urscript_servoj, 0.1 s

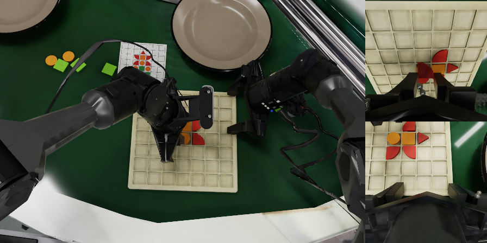R joints 11 123 -77 39 54 72, 368 -108 21, -5 51 -86, 100 10 0, 76. L joints -39 112 -73 -18 44 57, 297 3 48, 9 -31 -95, 99 10 6, 24. Camera -7 -1 865, 37 0 -93, 12 -99 5
servoj([0.1900, 2.1453, -1.3488, 0.6801, 0.9475, 1.2591]) # right
rq_move(24) # right
servoj([-0.6798, 1.9494, -1.2755, -0.3069, 0.7731, 0.9882]) # left
rq_move(183) # left

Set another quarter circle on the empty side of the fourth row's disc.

servoj([0.1964, 2.1740, -1.3363, 0.6598, 0.9437, 1.2787]) # right
servoj([-0.6769, 1.9826, -1.2985, -0.3228, 0.7757, 0.9999]) # left
rq_move(220) # left
